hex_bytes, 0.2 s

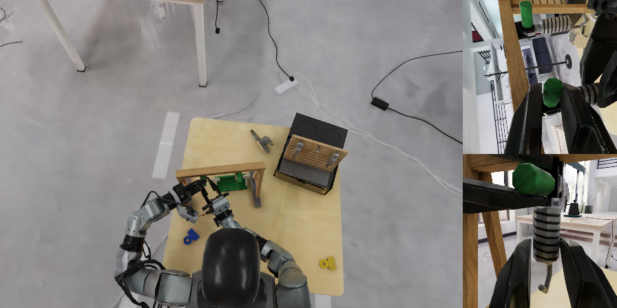R -67 911 315, -50 -31 81, 85 2 53, 21. L -68 863 295, 80 21 57, -25 97 -1, 14. Camera 1073, 2 91 42, 100 -2 0

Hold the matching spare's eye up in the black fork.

800800800800800800FFF8267EF7FE81582A809FFF
